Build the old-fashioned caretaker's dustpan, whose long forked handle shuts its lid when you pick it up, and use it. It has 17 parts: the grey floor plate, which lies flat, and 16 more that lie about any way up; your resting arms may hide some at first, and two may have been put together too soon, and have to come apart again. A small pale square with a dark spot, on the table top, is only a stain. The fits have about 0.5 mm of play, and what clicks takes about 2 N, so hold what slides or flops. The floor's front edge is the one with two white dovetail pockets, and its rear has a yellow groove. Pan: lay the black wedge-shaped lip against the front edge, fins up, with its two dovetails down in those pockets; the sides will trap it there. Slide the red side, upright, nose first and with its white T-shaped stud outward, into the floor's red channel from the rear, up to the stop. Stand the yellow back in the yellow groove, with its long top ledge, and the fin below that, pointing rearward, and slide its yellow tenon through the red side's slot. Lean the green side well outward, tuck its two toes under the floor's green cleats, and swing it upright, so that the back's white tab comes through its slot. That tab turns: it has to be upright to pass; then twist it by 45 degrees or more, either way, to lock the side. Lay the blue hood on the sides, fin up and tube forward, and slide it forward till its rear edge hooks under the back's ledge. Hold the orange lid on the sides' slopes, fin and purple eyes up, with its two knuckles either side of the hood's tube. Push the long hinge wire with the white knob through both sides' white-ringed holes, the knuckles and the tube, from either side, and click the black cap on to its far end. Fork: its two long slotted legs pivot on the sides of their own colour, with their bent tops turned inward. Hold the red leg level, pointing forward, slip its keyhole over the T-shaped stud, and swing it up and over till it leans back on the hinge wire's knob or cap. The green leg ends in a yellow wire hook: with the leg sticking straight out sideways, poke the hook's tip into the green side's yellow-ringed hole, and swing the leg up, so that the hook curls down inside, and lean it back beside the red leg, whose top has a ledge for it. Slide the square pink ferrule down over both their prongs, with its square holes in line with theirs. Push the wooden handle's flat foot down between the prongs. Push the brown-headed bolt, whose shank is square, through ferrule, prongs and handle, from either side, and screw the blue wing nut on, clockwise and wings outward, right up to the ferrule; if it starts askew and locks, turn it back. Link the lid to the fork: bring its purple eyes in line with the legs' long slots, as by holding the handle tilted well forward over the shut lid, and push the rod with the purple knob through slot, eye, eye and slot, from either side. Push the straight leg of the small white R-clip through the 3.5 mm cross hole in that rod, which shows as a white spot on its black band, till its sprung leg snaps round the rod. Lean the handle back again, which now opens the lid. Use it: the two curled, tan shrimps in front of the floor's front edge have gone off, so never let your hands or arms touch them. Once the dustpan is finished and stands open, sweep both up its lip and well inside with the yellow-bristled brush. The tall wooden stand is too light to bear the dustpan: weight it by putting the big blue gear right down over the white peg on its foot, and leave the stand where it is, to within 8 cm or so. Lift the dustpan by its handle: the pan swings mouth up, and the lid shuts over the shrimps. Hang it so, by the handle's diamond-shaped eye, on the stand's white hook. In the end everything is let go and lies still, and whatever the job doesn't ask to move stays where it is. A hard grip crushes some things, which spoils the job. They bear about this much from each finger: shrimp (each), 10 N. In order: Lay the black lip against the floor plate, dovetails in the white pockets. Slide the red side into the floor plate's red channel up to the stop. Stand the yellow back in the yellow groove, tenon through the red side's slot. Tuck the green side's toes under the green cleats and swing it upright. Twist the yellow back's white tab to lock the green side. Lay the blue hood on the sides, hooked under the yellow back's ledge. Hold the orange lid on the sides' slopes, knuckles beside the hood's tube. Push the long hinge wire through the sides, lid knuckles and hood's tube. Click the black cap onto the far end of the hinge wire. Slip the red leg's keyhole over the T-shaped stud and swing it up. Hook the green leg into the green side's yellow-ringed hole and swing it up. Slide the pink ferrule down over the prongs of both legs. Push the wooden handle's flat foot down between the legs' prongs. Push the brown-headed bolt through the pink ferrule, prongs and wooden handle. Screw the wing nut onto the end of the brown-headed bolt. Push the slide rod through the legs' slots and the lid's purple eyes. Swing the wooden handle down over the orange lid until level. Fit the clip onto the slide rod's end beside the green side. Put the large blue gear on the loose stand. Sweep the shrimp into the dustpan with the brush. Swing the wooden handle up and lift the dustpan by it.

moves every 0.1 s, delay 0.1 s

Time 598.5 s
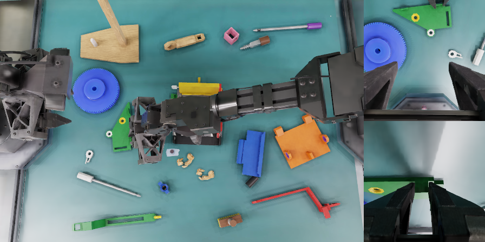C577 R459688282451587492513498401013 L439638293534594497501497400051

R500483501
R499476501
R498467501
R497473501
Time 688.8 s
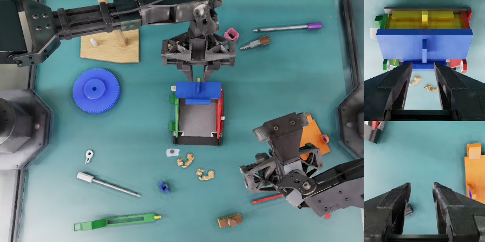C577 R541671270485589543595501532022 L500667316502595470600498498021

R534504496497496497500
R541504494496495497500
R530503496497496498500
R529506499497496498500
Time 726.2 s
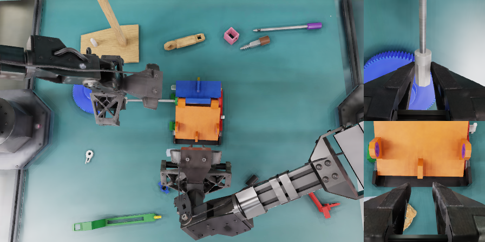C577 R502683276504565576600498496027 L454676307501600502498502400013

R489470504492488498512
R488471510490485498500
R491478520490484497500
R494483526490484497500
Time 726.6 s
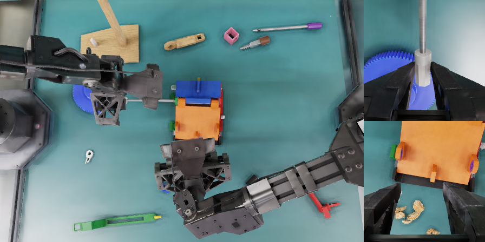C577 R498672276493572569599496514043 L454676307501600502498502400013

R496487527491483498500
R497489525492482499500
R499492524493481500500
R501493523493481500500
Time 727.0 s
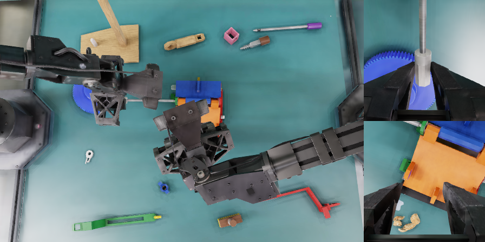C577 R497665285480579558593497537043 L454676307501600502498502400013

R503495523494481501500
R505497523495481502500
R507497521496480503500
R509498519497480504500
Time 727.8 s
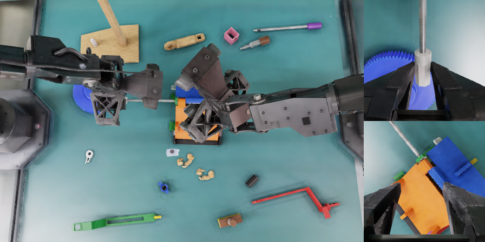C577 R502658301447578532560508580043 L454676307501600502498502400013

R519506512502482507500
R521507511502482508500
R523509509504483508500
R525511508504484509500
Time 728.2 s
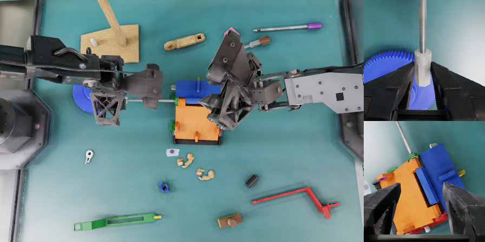C577 R509657305432570522539509592043 L454676307501600502498502400013

R528516505506484509500
R531519503506484509500
R532528499506486505500
R532536497505488502500
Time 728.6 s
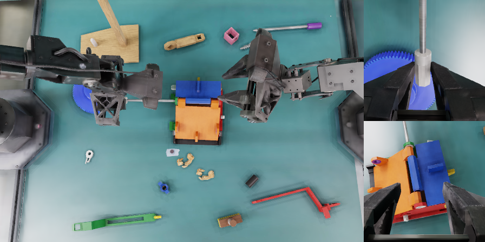C577 R518659308421559514518501598043 L454676307501600502498502400013

R527537496502492501500
R522540495499495497500
R520545495498496493500
R519548494497497491500
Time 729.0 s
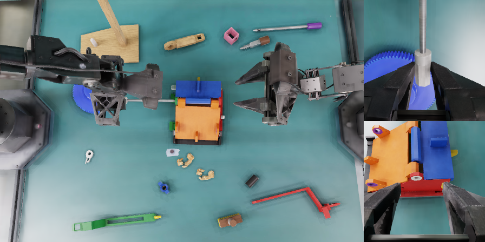C577 R525667307419557509508497600043 L454676307501600502498502400013

R514536496497499492500
R500527498497500494500
R491523499497501495500
R488520499497501496500
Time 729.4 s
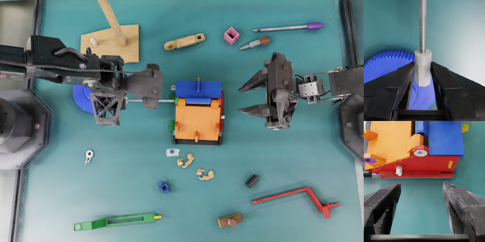C577 R527675306422562506505497600043 L454676307501600502498502400013

R486516499498501497500
R487514498
R489514498
R490513498
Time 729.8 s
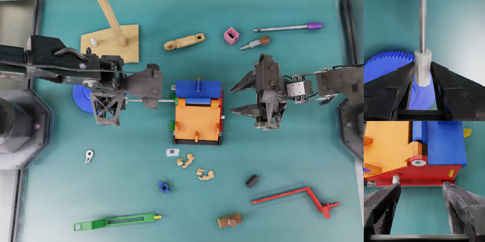C577 R523678306423563506506497600043 L454676307501600502498502400013

R491512498
R492512498
R492513498
R494513498
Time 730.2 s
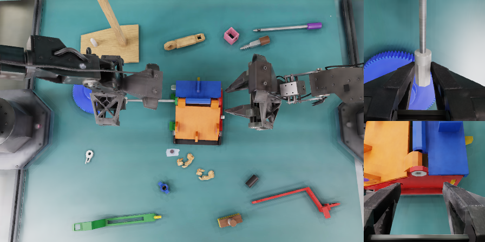C577 R519678306423563506506497600043 L454676307501600502498502400013

R496511498
R499512498
R500511498
R500511498
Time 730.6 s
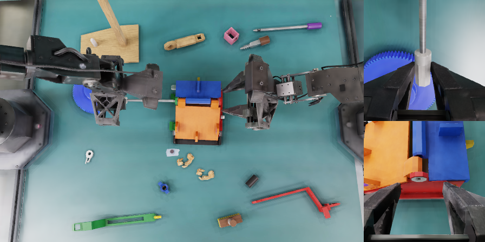C577 R518678306423563506506497600043 L454676307501600502498502400013

R500511498
R499507499
R500504499
R500502499
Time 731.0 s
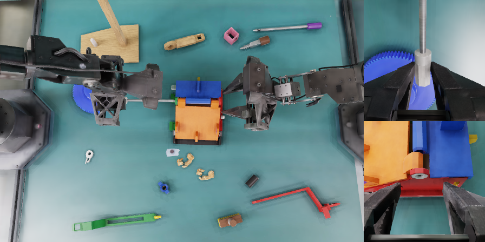C577 R519681306424565506506498600043 L454676307501600502498502400013

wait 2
L503499500501500500490
L505499500502501501490
L507499500503500501490
L509498499503500501490
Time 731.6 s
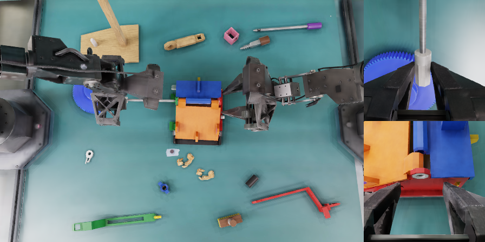C577 R518681306424565506506498600043 L454676307500600503498503400013

L510498499504500501490
L511498500504500501490
L508498500
L507498500
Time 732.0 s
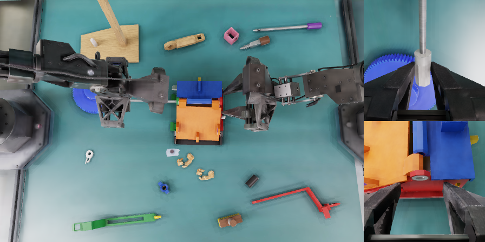C577 R518681306424565506506498600043 L456677307497600507497507400013

L507498500
L507497500
L507497500
L507497500
L506497500
L504498500
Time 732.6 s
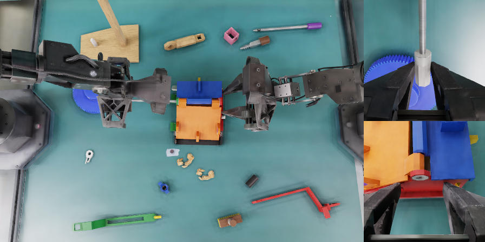C577 R518681306424565506506498600043 L457676307497600508497508400013

hold
hold
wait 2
L503500500
L506500499
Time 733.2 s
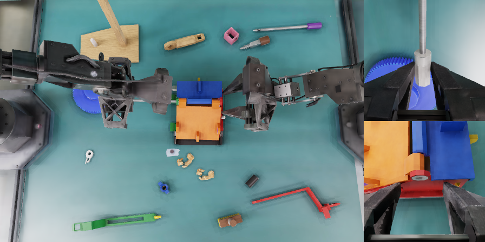C577 R518681306424565506506498600043 L458676307498600508497508400013

L508500499
L508500498
L506500499
L506500498500499501490
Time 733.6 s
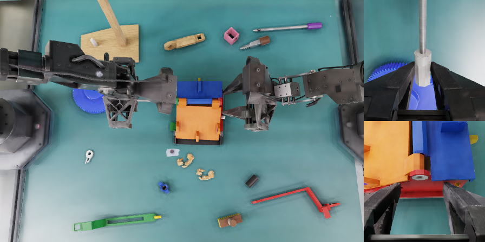C577 R518681306424565506506498600043 L460676307498600508498508400013

L507500498
L506500498
L503500498
L502500499
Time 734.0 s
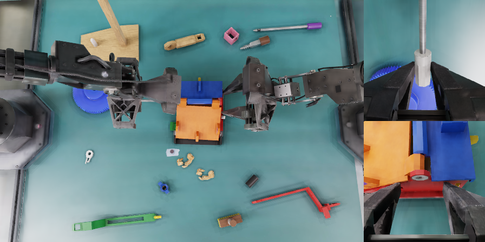C577 R518681306424565506506498600043 L462676307497600508499508400013

hold
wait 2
L505500499
L509500499501501500490
L513500499
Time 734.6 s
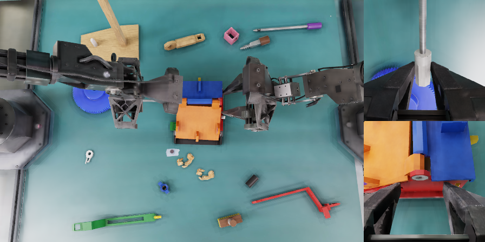C577 R518681306424565506506498600043 L463676307497600508499508400013

L515500499
L515499499
L516498499500501499490
L516498499
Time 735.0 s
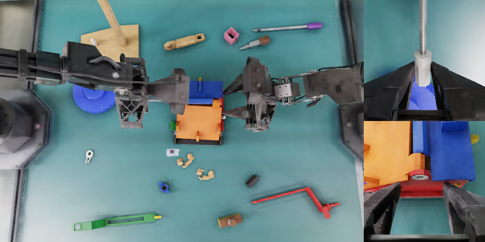C577 R519681306424565506506498600043 L465677307494599509499509400013

L518497498500502498490
R498498500 L520496498500502497490
R497498500 L521496497500502496490
R496498500 L519496497500502495490
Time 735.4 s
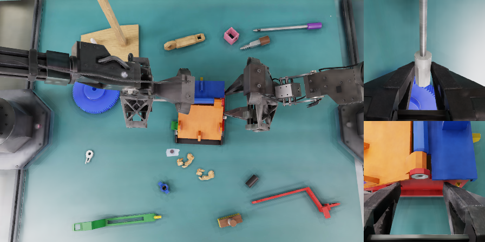C577 R520682306425566506506499600043 L467677307491599509499509400013

R496497500 L518495497500502494490
R495497500 L517495497500502494490
R495497500 L517495497500502494490
R496497500 L517495497500502494490
R496497501 L517495497500502494490
R495496501 L517495497500502494490
R495496500 L517495497500502493490
R495496500 L516495497500502494490
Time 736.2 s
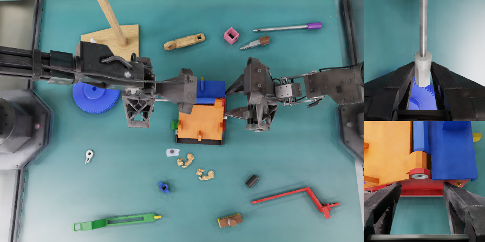C577 R520682306425566506507499600043 L467677308490599509499509400013

R495496500 L517495497500502493490
R495496500 L516495497500502494490
R495496500 L517495497500502493490
R495496500 L516495497500502494490
R495496500 L517495497500502493490
R495496500 L516495497500502494490
R495497500 L514495498500502496490
R495496500 L510495498500502498490
R495496500 L507495499500502500490
R495496500 L503496499500502501490
R495496500 L500497500500502502490
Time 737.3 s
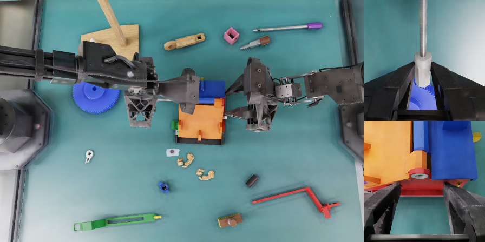C577 R520682306425566506507499600043 L469677307489599509498509400013

R496497500 L495498500500502504490
L493498501500501505490
L493499501500501504490
L495500502500501503490
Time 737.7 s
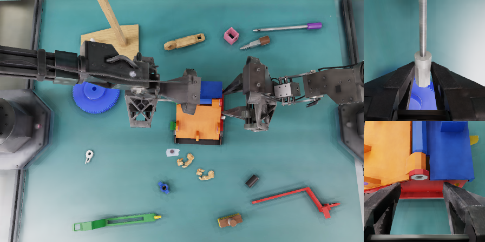C577 R518681306424565506506499600043 L468676307486599509498509400013

L495501502
L496500502
L495501501
L496500502
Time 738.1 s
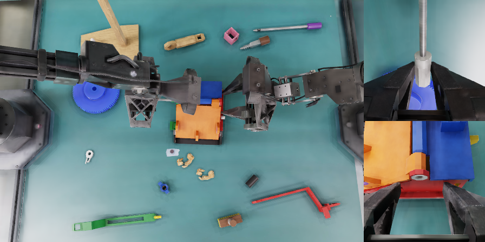C577 R518681306424565506506499600043 L468676307485599509497509400013

L496500502
L496501501
L497501500
L498501500
L497501500
L498501500
L498501500
L498501500
L501500499
L505501498
L505500499
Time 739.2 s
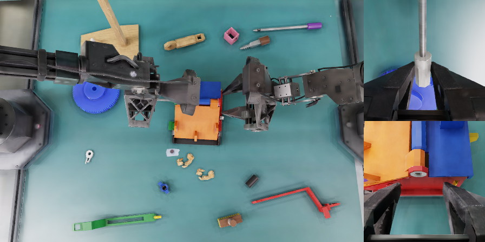C577 R518681306424565506506499600043 L467676307484598509496509400013

L505499499
L505499499
L505499499
L505499499
L505499499
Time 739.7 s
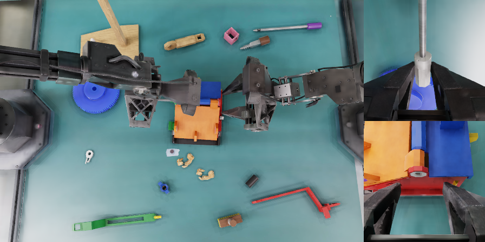C577 R518681306424565506506499600043 L467676307483598509496508400013

L504499499
L504499499
L503499499
L502499500
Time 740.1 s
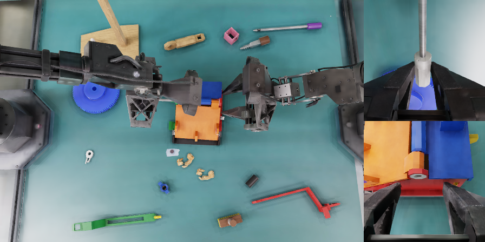C577 R518681306424565506506499600043 L468676307483598509496508400013

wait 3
L503499500
L506499500500500501490
L506500499
L507500500
L507500500501500502490
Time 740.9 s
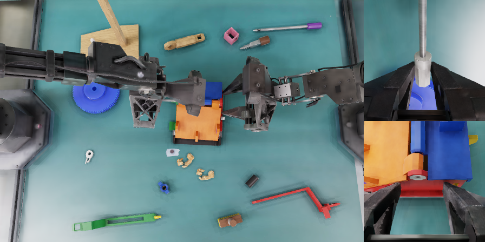C577 R518681306424565506506499600043 L470676307483598509496508400013

L506499499
L503500500
hold
hold
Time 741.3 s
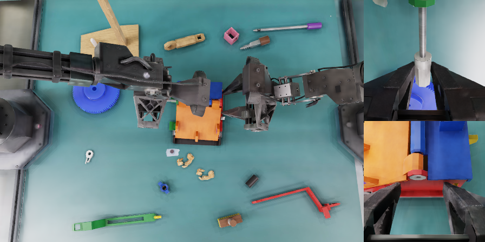C577 R518681306424565506506499600043 L472676307481598509496509400013

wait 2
L503501500
L507501499500500499490
L509501499
L509500499
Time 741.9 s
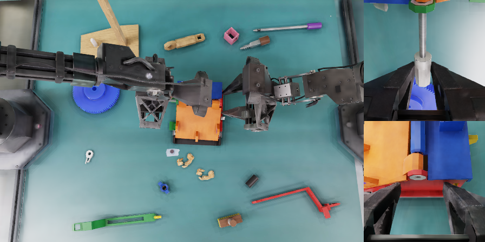C577 R518681306424565506506499600043 L473676307481598510496509400013

L507500499
L507500499499500499490
L508500499
L506500500
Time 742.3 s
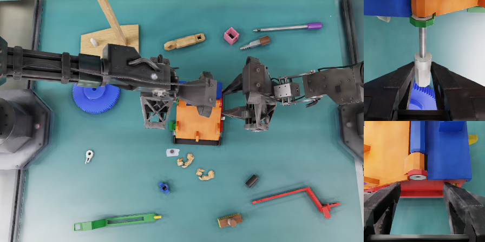C577 R518681306424565506506499600043 L476676307482598510496509400013

L503500500
hold
hold
hold
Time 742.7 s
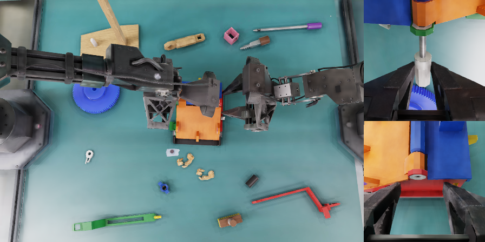C577 R518681306424565506506499600043 L477677307483598509496509400013

hold
L503499500
L506499500
L505500500
L505500500500500501490
L506500499
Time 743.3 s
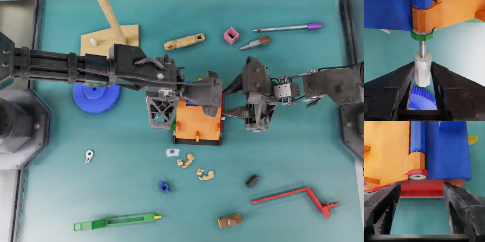C577 R518681306424565506506499600043 L479677307482598509496509400013

L505500500
L505501500500501502490
L507500500
L505501499
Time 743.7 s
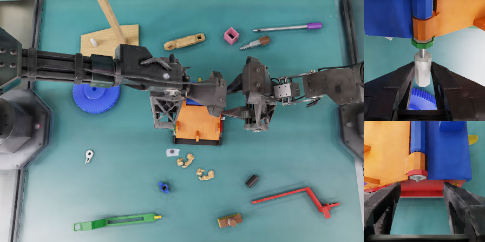C577 R518681306424565506506499600043 L481676307481598509496509400013

hold
hold
hold
hold
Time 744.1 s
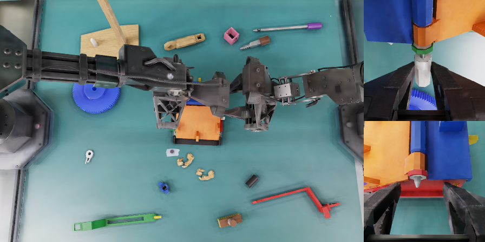C577 R518681306424565506506499600043 L482676307481598509496509400013

L503500499500500501490
L506500499
L505501499
L506501500501500501490
L509500499
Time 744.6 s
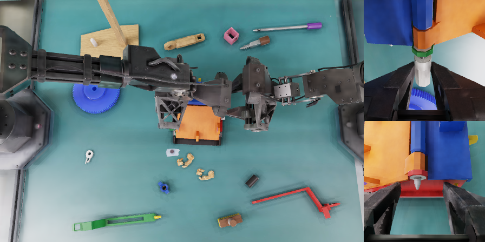C577 R518681306424565506506499600043 L482677307478597509496508400013

L509499499
L504500499
L502499499
hold
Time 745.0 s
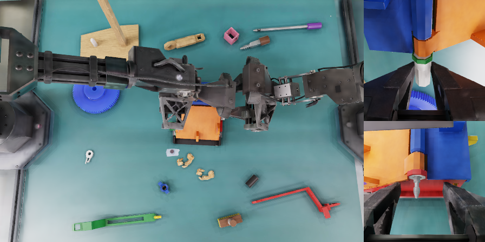C577 R518681306424565506506499600043 L484677307478597510495509400013

hold
hold
hold
hold
hold
L500500500
L500500501
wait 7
R510498500
R520495499
R521483499502498504488
R518473499503497508488
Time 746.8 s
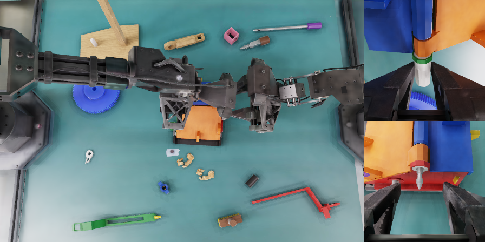C577 R522680305424565505504498600041 L485677307479597510495509401013

R512474493504492510493
R508479487504487510500
R508489480504483508500
R509496476504482507500
